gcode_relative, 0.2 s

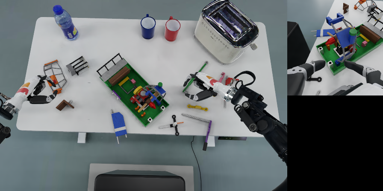R 461 -164 201, -19 83 -53, 98 21 -2, 31, tips -8 105 205, -9 159 208, -16 119 145, -37 123 145, -55 128 144. L 436 340 215, 12 -81 -58, 99 16 -1, 22, tips -16 122 184, -11 173 184, 1 134 131, 21 141 129, 39 150 128. Camera 182 -12 1023, 29 1 -96, 4 -100 0

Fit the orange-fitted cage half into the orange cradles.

T1 G91 G1 X-11.8 Y-26.2 Z4.8 A-5.4 B-4.9 C2.1 S36.6
T2 G91 G1 X7.5 Y10.9 Z-9.3 A-4.0 B4.0 C5.9 S22.8
